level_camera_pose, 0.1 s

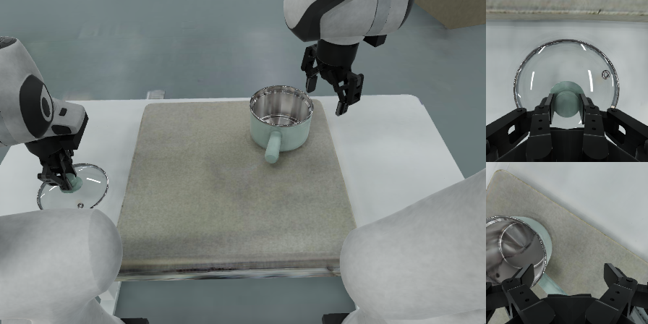R 171 490 630, -2 100 2, 57 3 -82, 85. L -397 625 532, 0 100 1, 4 1 -100, 30. Camera 722, -1 74 68, 100 1 0
R543622408498600502557503418085 L401656383500600501504501400030

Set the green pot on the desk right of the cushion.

R540627414496600503566504425085 L399664386500600500502500400000
